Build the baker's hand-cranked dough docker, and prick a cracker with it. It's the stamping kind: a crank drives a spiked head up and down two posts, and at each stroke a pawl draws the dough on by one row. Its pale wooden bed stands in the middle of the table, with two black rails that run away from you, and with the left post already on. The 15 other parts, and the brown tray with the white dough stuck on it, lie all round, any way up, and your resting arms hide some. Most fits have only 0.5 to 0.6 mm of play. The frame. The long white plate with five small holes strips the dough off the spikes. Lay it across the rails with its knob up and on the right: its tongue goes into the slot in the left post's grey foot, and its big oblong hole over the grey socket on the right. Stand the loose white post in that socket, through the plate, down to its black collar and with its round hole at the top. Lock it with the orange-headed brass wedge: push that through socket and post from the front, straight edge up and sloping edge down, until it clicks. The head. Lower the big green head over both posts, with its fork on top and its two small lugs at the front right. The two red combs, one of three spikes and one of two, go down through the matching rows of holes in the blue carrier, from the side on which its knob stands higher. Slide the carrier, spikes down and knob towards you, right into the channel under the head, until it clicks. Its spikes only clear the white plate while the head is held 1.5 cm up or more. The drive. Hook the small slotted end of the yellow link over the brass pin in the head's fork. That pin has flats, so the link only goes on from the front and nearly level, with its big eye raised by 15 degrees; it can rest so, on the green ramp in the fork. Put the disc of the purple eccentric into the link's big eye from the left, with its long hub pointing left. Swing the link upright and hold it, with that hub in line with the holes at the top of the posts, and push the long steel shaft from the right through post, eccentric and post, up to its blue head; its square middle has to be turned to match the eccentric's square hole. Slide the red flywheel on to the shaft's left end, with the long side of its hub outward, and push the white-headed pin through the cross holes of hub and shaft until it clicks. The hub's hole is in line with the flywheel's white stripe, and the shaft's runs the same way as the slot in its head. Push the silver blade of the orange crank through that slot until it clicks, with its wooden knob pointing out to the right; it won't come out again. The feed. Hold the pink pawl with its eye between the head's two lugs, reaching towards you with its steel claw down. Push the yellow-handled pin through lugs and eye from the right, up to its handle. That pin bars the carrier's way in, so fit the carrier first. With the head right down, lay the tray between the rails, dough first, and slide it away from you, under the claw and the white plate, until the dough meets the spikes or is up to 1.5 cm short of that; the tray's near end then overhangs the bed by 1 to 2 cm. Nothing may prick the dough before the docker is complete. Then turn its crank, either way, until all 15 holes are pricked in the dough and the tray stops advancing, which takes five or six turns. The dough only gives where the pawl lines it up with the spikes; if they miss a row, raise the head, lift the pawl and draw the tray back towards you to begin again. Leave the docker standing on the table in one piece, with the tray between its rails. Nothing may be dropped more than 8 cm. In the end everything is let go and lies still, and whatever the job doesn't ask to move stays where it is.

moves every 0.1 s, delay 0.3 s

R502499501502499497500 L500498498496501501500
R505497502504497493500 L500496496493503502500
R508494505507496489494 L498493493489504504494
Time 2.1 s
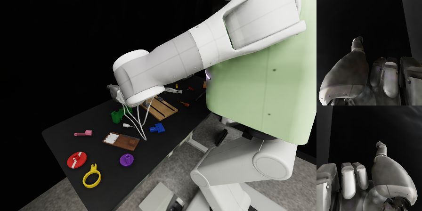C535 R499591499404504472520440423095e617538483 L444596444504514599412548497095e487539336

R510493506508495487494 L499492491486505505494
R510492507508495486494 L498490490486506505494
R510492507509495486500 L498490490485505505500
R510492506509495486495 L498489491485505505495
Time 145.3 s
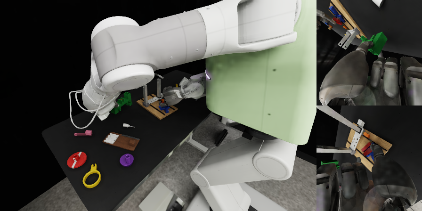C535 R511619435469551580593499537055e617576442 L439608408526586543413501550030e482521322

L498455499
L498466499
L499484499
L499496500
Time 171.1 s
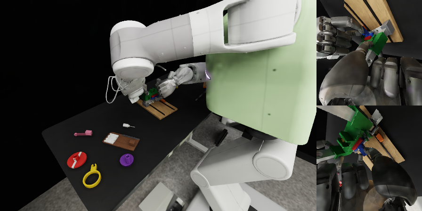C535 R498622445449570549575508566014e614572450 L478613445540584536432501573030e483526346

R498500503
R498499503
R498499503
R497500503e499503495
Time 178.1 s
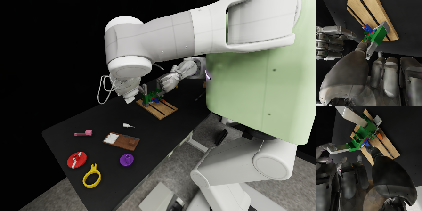C535 R501611444447569549574509566028e618572450 L473608439541583537433501574042e481523341

L497499498
L498501499
hold
hold
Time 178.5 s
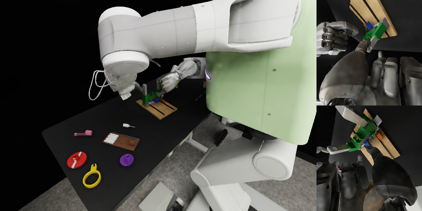C535 R501611444447569549574509566028e618572450 L470603437541583537433500574042e480519337

hold
L496503494500497499500e500500496
L486510479502489497500e500502485
L472518458503479494500e502504471
L459526435503470493500e504504460
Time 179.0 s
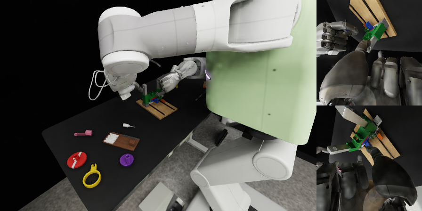C535 R501611444447569549574509566028e618572450 L469603436541583537432501573042e480519336

L452531411502462494500e508502452
L451534388500457496500e512500447
L456533369497454498500e516497447
L468529356493454500500e520494449
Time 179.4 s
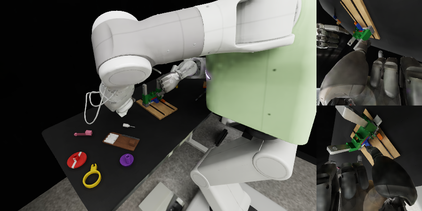C535 R501611444447569549574509566028e618572450 L455612414530578555410505543042e482520323

L482522355490457502500e521491455
L495513368489463503500e520490463
L504505396490472503500e517491473
L506502438494483501500e510494485
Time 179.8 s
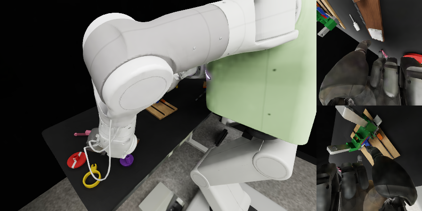C535 R501611444447569549574509566028e618572450 L439625356491582557403507475042e489519302

L502500478498494500500e504498495
L500499497
hold
hold
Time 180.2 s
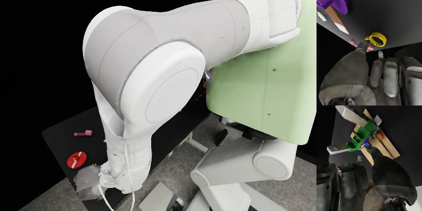C535 R501611444447569549574509566028e618572450 L440628319471587540418499443042e495516291

hold
L498503501500500500537
L498507502501500500537
L499509503501501500516
L499509503
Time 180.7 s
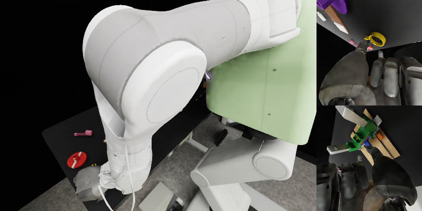C535 R501611444447569549574509566028e618572450 L440628319471587540418499442053e495516292

L499505503
L500504502
L499505502
L499505502501500500500
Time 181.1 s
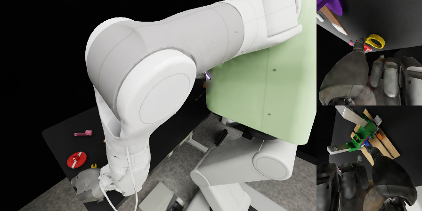C535 R501611444447569549574509566028e618572450 L439631320471587541418499443078e493519294

L499505502
L500505502
L500504502
L500503501
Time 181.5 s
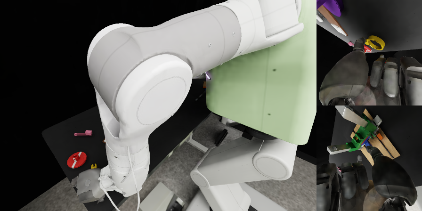C535 R501611444447569549574509566028e618572450 L439633320471586541418500443078e493521296

L500504502
L499504502
L499503501
L500503501
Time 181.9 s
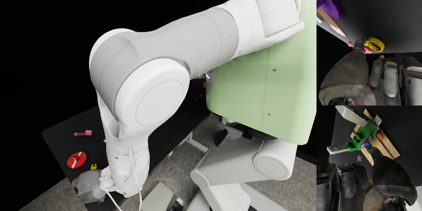C535 R501611444447569549574509566028e618572450 L438635321471586541418500443078e492522297

L500503502
L500502502
L500502501
L499503501
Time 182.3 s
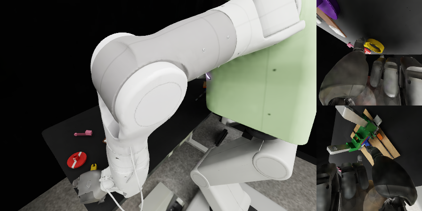C535 R501611444447569549574509566028e618572450 L438636321471586541418500443078e492523298

L499503502
L500503502
L500502501e503503497
L500502501e503502497
